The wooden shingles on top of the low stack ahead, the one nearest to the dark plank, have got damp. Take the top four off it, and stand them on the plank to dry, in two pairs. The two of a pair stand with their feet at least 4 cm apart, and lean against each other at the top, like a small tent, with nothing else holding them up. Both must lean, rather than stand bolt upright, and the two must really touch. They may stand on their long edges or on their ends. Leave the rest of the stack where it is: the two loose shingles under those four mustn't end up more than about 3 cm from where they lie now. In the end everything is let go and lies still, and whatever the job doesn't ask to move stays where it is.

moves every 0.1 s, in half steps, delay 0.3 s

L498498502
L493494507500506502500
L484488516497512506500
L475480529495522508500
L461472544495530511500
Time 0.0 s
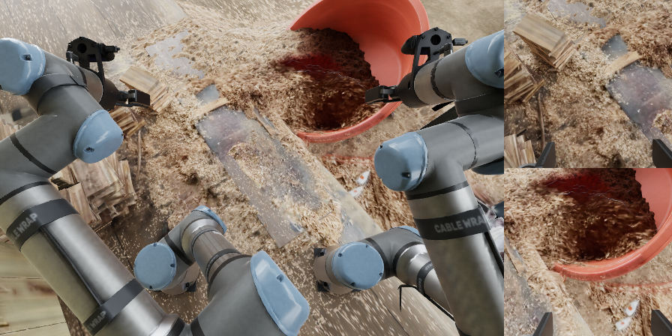C566 R583631356499588548600501501088 L420633356504588547600496500088

L451466559492540515500
L438464574492548519500
L428464589490556521500
L418466604489564523500
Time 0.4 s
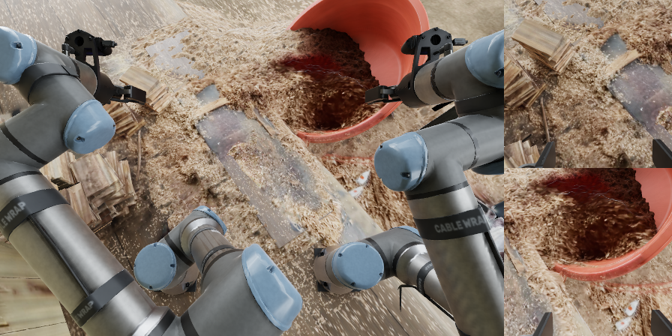C566 R583631356499588548600501501088 L416631360505589545600499490088

L408474619487570525500
L403484632487578525500
L397496646487584525500
L394512657487588525500
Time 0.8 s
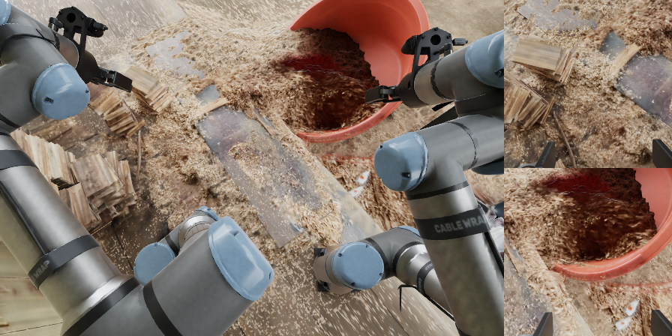C566 R583631356499588548600501501088 L409627369507591540595506470088

L393530667487592523500
L392548675487596523500
L395568682488598521500
L401588684490600521500
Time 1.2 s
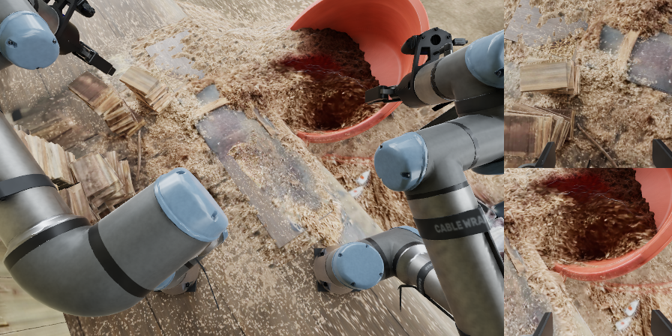C566 R583631356499588548600501501088 L395626388510594532576513436088

L409606683490600519500
L418622680490600517500
L426638673491598513500
L436648664491596511500
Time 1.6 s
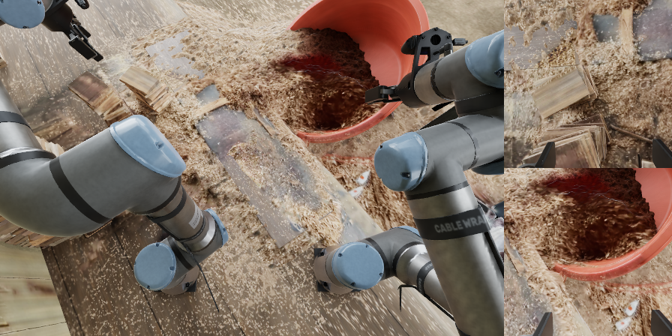C566 R583631356499588548600501501088 L384633407512596523548515413088

L447658653491592509500
L456662640491588507500
L466662627491582507500
L476656612493576505500
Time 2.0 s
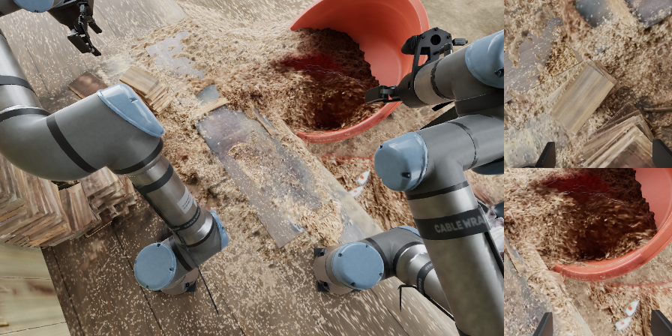C566 R583631356499588548600501501088 L374648428514598514508513401088

L483648597494568503500
L489634581494560501500
L493616566496552502500
L496594550496540500500
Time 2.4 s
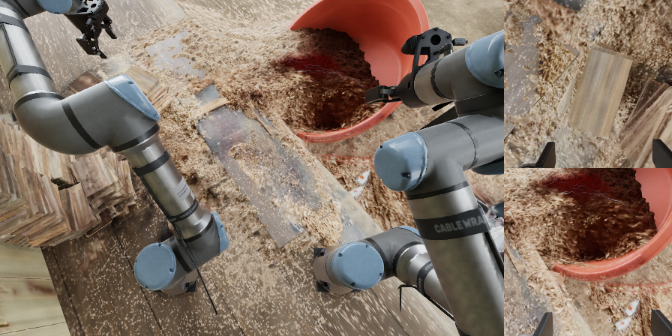C566 R583631356499588548600501501088 L370667444514599506474509404088

L498570536498530500500
L500546522498518500500
L501528512498510500500
L501514506
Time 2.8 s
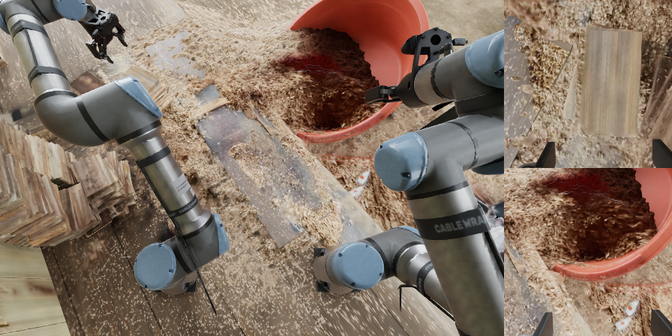C566 R583631356499588548600501501088 L368681452515599501453507412088

L500508504
L500504502
hold
hold
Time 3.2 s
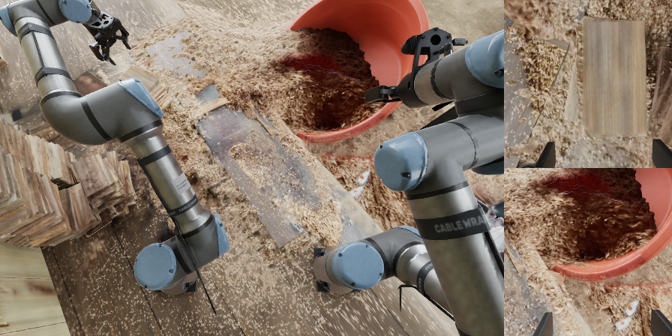C566 R583631356499588548600501501088 L368685454515599499448507415088

hold
hold
hold
R495498508
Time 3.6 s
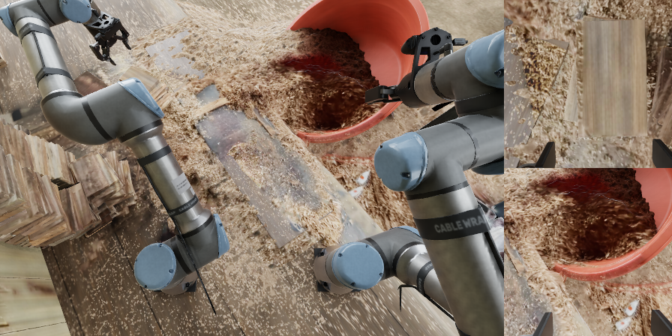C566 R583631356499588548600501501088 L368686454515599499448507415088

R479494526502500504500
R455486557505502511500
R421480596506504519500
R386474636509504527500
R348472674510506535500
R310476706511506544500
R343482668508504537500
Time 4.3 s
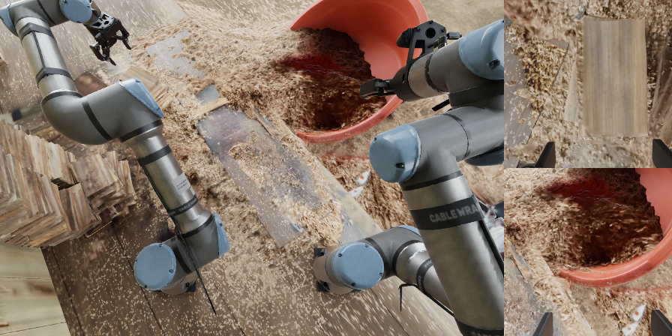C566 R577629363495587550600506500088 L368686454515599499448507415088

R315490683508504541500
R285502698507504547500
R324504658506502539500
R285518677505502545500
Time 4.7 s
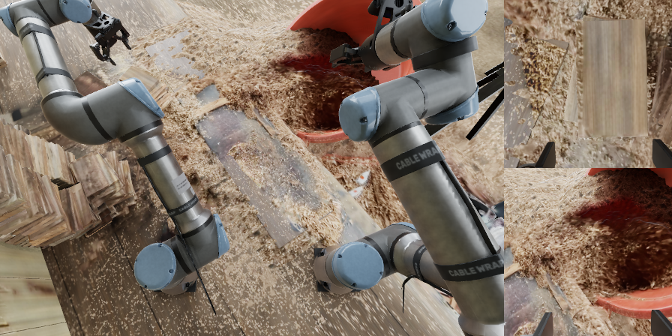C566 R559626383484583553598520498088 L368686454515599499448507415088

R337518629502500534500
R294534650501500542500
R250556663498498550500
R290552634500498540500
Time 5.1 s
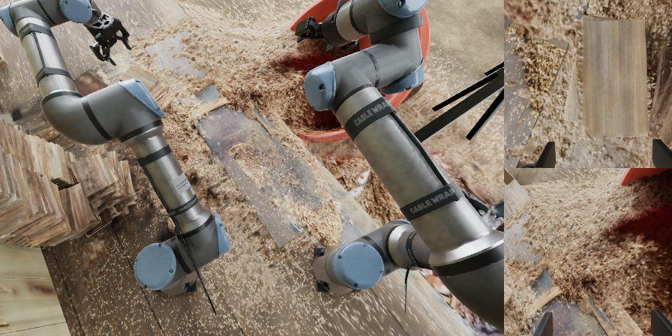C566 R536627404471578555593537498088 L368686454515599499448507415088

R251576639497496548500
R314562598498498536500
R277586604495496544500
R243614600491492549500
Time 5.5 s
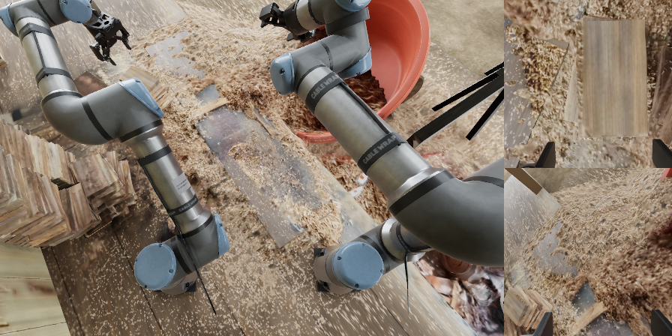C566 R507633424455570555584554498088 L368686454515599499448507415088

R288598577492494539500
R261626568489490545500
R326596543492492533500
R303624536490490537500
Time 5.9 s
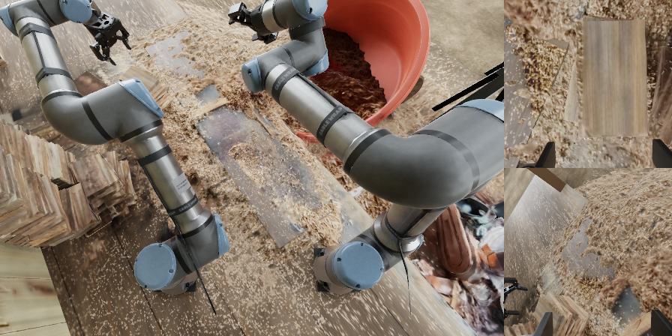C566 R480643437442562553572569498088 L368686454515599499448507415088

R286648523485488541500
R328624513488490533500
R315644500486488537500
R321656484484486536500
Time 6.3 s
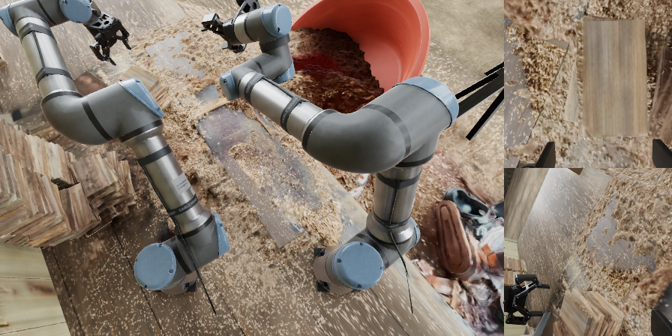C566 R460654442433555549563578498088 L368686454515599499448507415088

R320668470484484536500
R332672457482484536500
R354660452485484530500
R384636453485486525500
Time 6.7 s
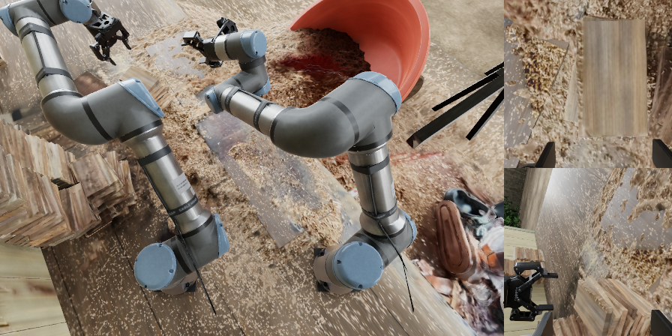C566 R437671443422547542550587496088 L368686454515599499448507415088

R418602461490490519500
R449568472493492511500
R472540483495496508500
R485522490
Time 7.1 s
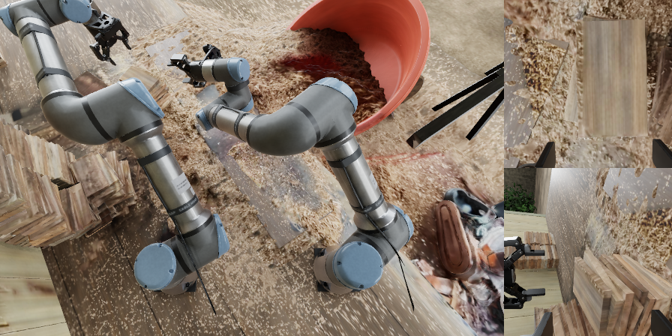C566 R419690438414538534538592493088 L368686454515599499448507415088

R492512495
R496506498
R496504500
R498504500
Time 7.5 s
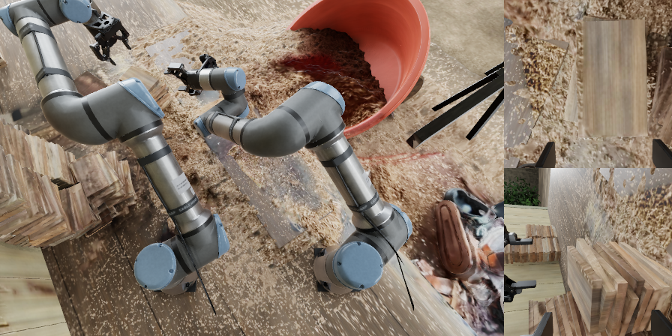C566 R415696435412536532535593491088 L368686454515599499448507415088

hold
hold
hold
hold
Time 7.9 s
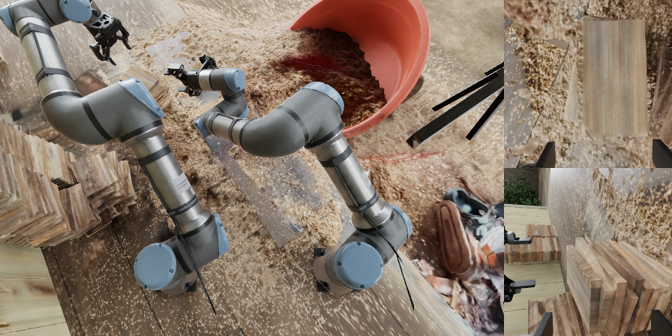C566 R414696435412536531535593491088 L368686454515599499448507415088

hold
L494510503505500507460
L485520504509500513460
L479528508512500519460
L481526506512500519490
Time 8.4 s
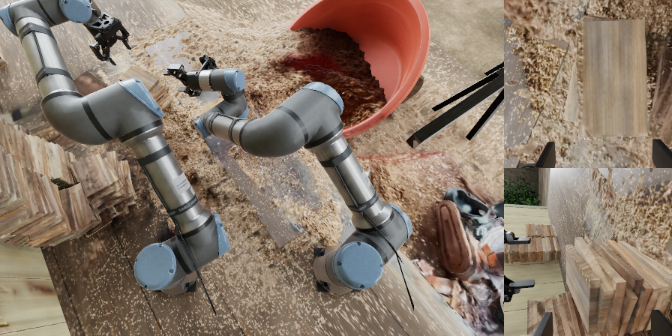C566 R414697435412536531535593491088 L368686454515599499448507415088

L479528506512498521470
L477530508513498524485
L475534507515498526500
L479528506512498521500
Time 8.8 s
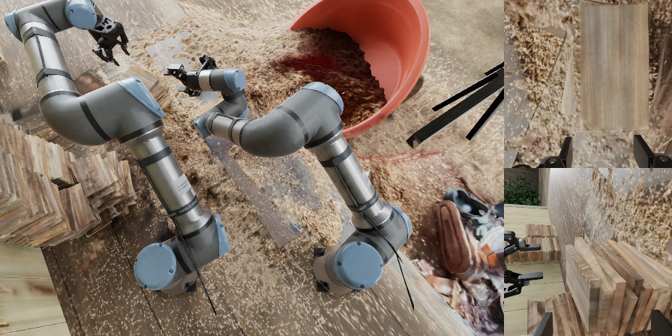C566 R414697435412536531535593491088 L366689455507600504447507415047

L477530506514498522500
L477530508514498522500
L475534507515498524500
L479528506512498519500
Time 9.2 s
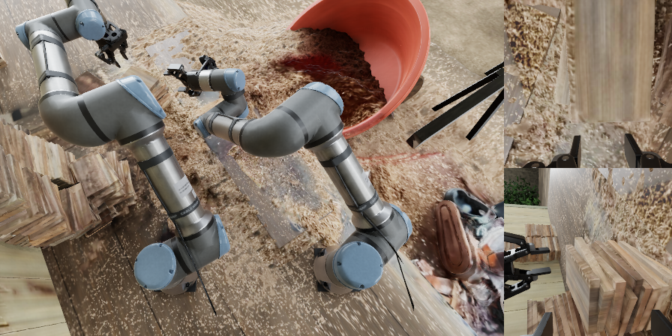C566 R414697435412536531535593491088 L363692456499600508447507415044

L487532505508500515500
L494534501505500509500
L500540500
L504536500
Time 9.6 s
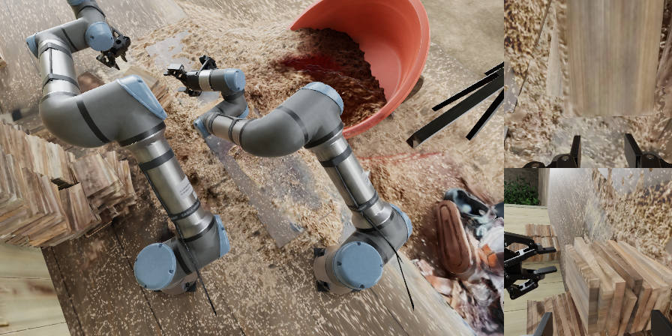C566 R414697435412536531535593491088 L360696457489598515447507415044

L515528494
L524520487
L532514481
L537504476
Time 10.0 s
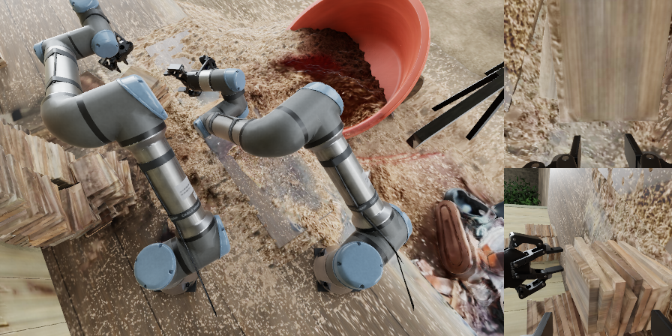C566 R414697435412536531535593491088 L360700457487598516447507415044

L541500474
L535500478
L537500478
L537500478
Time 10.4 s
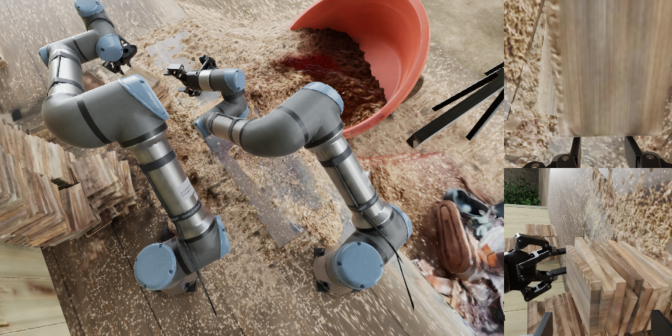C566 R414697435412536531535593491088 L363702455487598516447507415044

L539500476
L541500474
L543498473
L535500478
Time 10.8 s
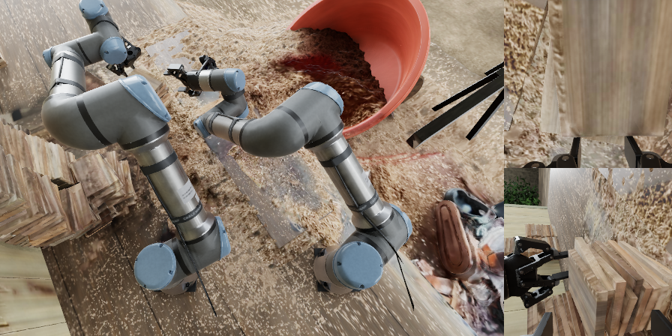C566 R414697435412536531535593491088 L367702453487598516447507415044

L522490486495500493500
L506480497491500487500
L496472502486502480500
L487464509485502474500
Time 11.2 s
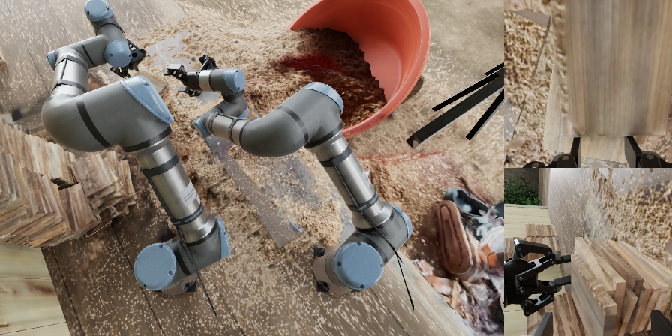C566 R414697435412536531535593491088 L372702450487598516447507415044

L481466510483502472500
L481464510481502470500
L481462510481502470500
L481462510481502470500
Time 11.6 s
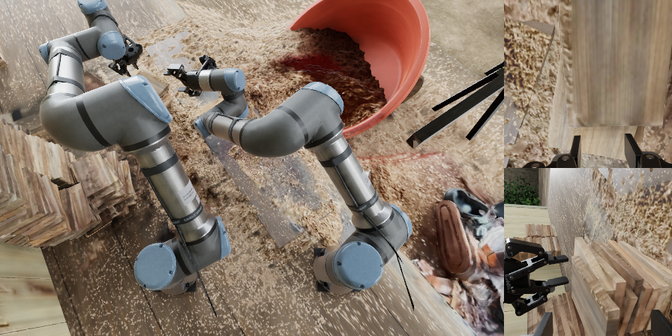C566 R414697435412536531535593491088 L372698450494599511447507415044

L481462510481502470500
L485472508484502478500
L489482505490502485500
L494492501493500491500
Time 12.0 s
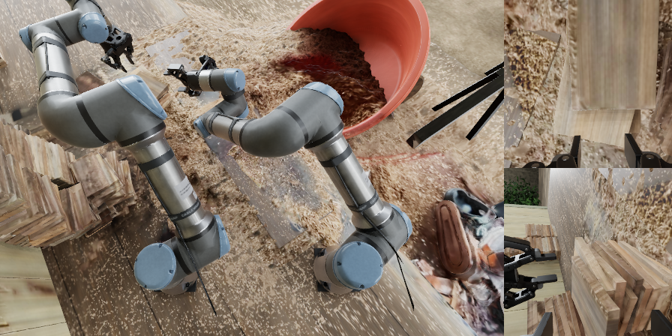C566 R414697435412536531535593491088 L370693452507600504447507415044

hold
hold
L498504500
L498504500
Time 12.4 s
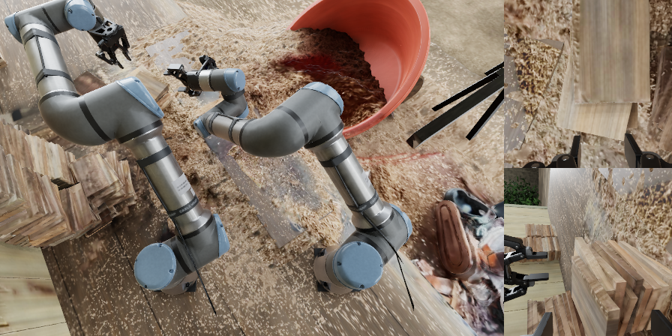C566 R414697435412536531535593491088 L369690453514599499447506415044

L498504500
hold
hold
hold
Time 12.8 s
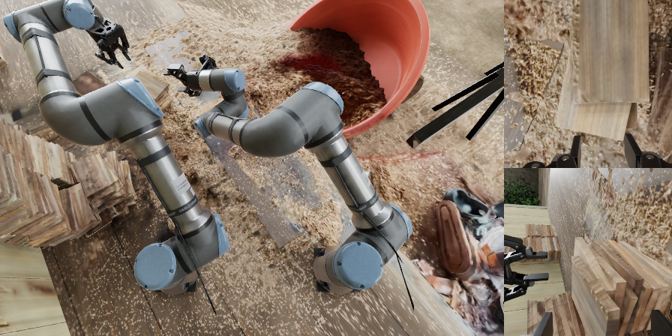C566 R414697435412536531535593491088 L368690452515599498447506415044

hold
R490506501498500500460
R480512502496498500460
R476514501496498502460
R468524500494498501490
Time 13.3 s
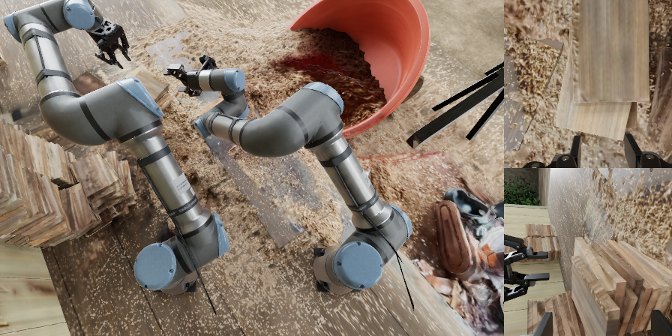C566 R414697435412536531535593491088 L368691453515599498447506415044

R464528500494498501465
R466526500494498501480
R464528500492498501494
R462530500492498501500
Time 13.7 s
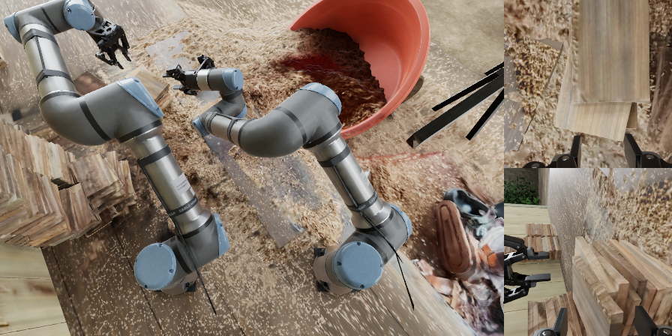C566 R412697436412535531534594490057 L368691452515599498447506415044

R466528500492498501500
R474522499
R482518498
R488512499498500500460
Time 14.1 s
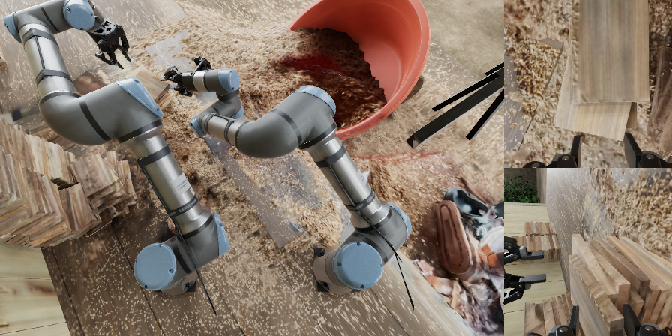C566 R408700436411535529533594488044 L368691452515599498447506415044

R492508497498500500460
R496504498500500498460
R496502498
R496492500500500498466
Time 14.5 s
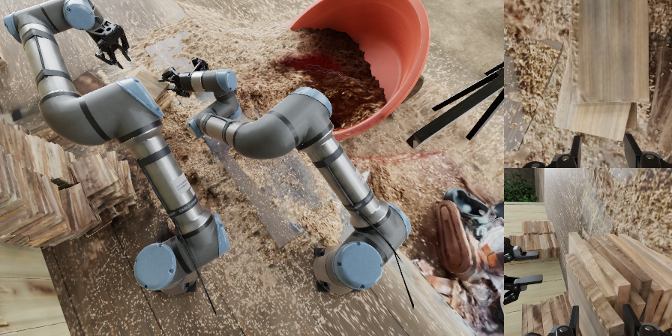C566 R405701436411535528533593486044 L368691452515599498448506415044

R492480499500500500477
R490468499500500500477
R490464501500500500477
R490458501
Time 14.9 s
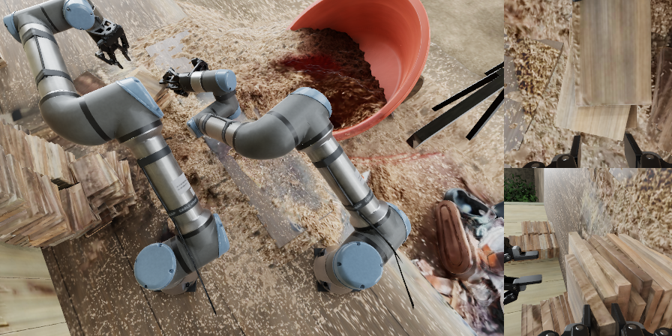C566 R405701436411536528533593486023 L368690452515599498448506415044

R490456501500500500479
R488454501500500500480
R490456501500500500481
R492456501500500500482
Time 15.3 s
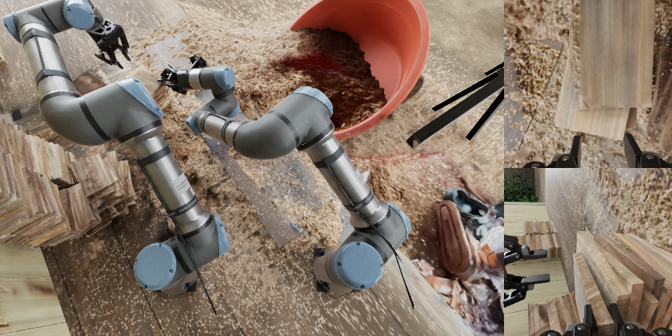C566 R404697436411536528533593486020 L368690452515599498447506415044

R494456501500500500483
R502458502498500500484
R508454503500498500484
R516456504500498500485
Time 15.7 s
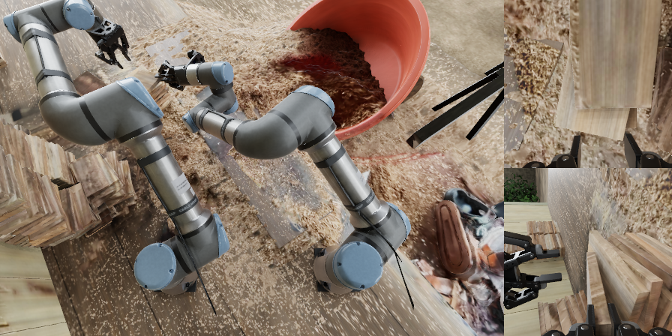C566 R403692437411536529533593486016 L368690452515599498448506415044

R524456505
R528458505
R532460506
R532460506
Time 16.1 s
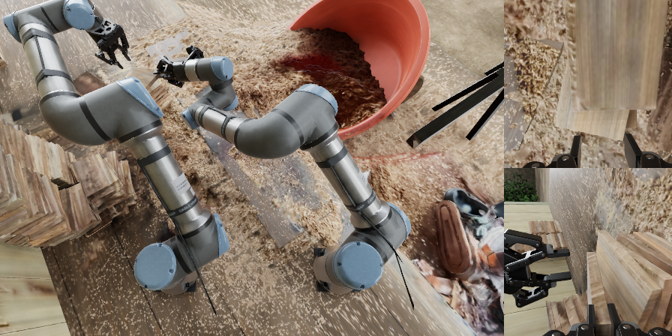C566 R404687437411536528533593486016 L368690452515599498448506415044

R534460506
R528466505
R522474502
R514484502
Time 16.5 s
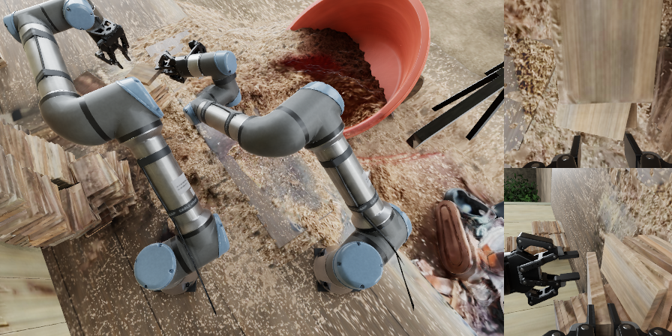C566 R407682437411536528533593486016 L368690452515599498448506415044

R508490501
R504494500
hold
hold
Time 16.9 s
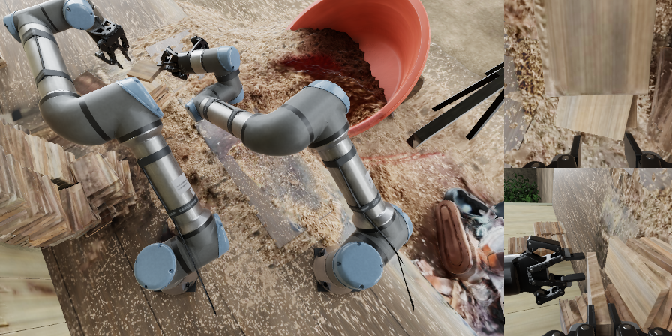C566 R410679438411536528533593486016 L368690452515599498448506415044

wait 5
R504500496498502498490
R521494488491504493490
R547486475481508486490
R582480453470514479490
R621478427459520469490
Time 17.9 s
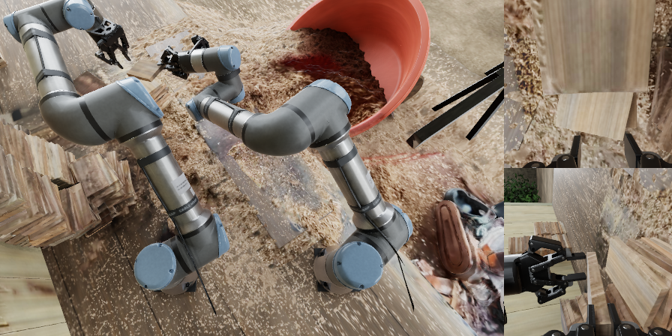C566 R410678438411536528534593486016 L368690452515599498448506415044

R665484394450524460490
R707494356443528453490
R672502378454522461490
R702516347451526456490
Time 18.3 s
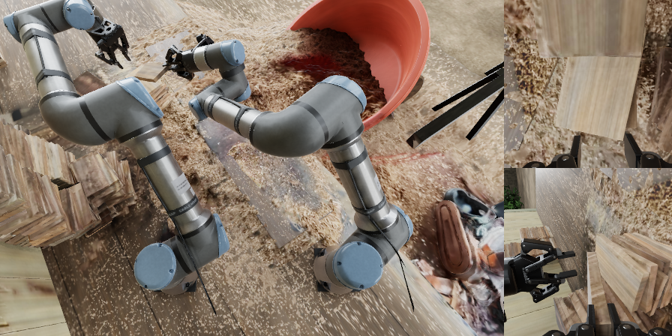C566 R421676432417549527541587472016 L368690452515599498448506415044

R729534318449526454490
R688532348460522463490
R721546317456524457490
R666538361469518468490
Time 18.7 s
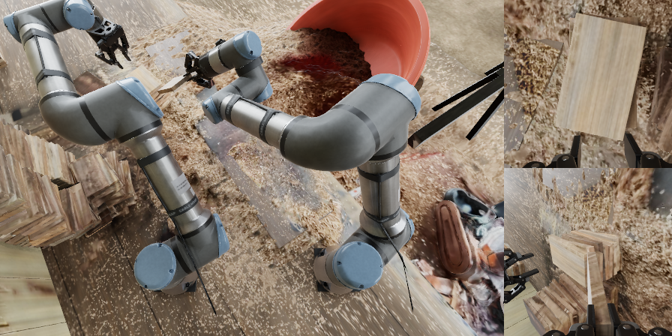C566 R444676415430568523552570450016 L368690452515599498448506415044

R698554331464520462490
R651544372473514471490
R683560339468518466490
R701570321466518462490
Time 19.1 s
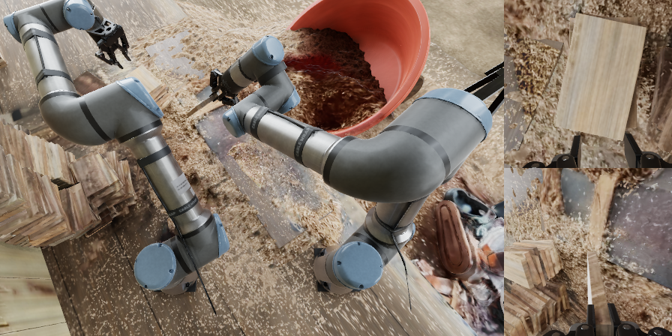C566 R465680397442580517556554437016 L368690452515599498447506415044

R665560353473516471490
R670564348473516469490
R650562364477514473490
R623552387480510478490
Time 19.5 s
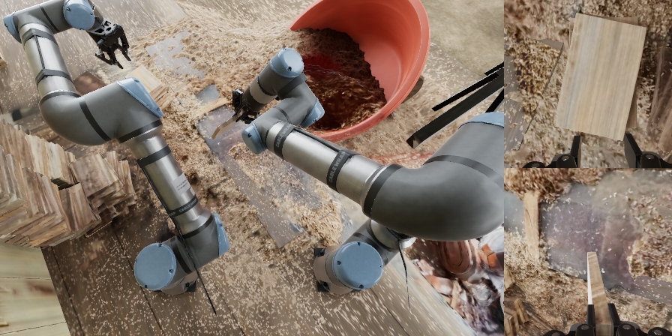C566 R487686379455589509557537427016 L368690452515599498447506415044

R587538421488508485490
R554524452491504489490
R529514475497502494490
R513508487
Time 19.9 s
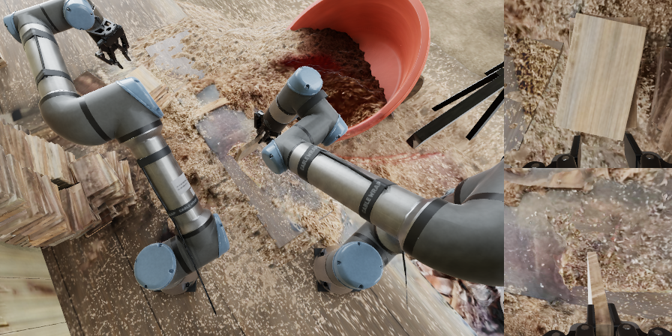C566 R505693362466594503556523421016 L368690452515599498447506415044

R507504495
R502504498
hold
hold
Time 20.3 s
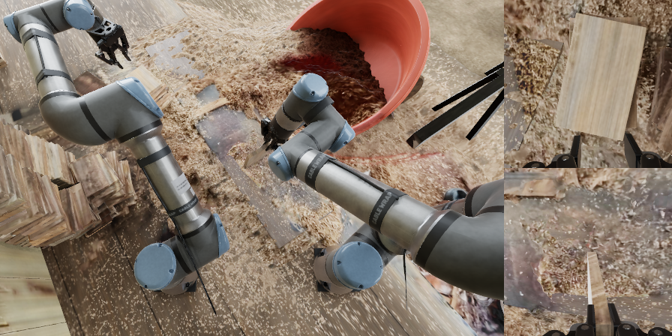C566 R510695358469595501556519419016 L368690452515599498447506415044

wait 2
L497510508507506507500
L494518515513512513500
L491524523518516520500
L489524527521520525500
L489526531523522527500
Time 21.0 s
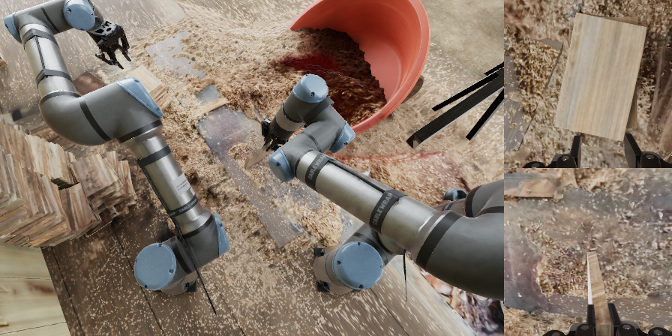C566 R510696358469595501556519419016 L368691453514599498447506415044

L489526531523522529500
L489528531525522529500
L488528533525522529500
L489526531525522529500
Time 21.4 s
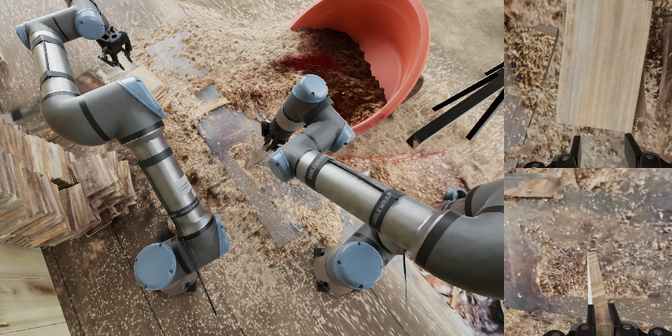C566 R510696358469595501556519419016 L367696456504600506439508421044

L493530523520516522500
L496534516512510515500
L501536508507506509500
L502532504504502504500
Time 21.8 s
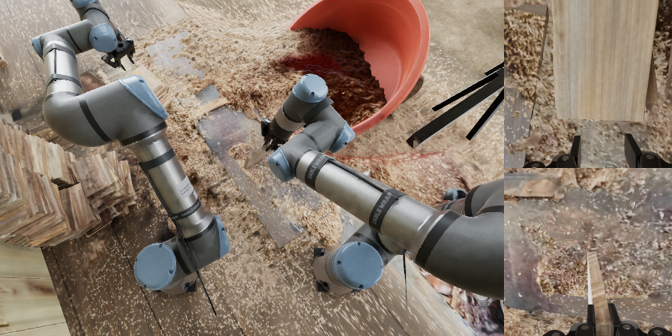C566 R510696358469595501556519419016 L366700460494598516431508428044

L511522493
L518514484
L527508475
L529498471
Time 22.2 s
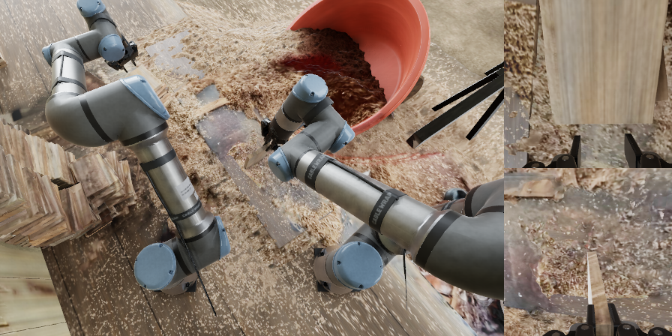C566 R510696358469595501556519419016 L366704461491598519429507429044

L534494468
L529494471
L532494469
L532494469
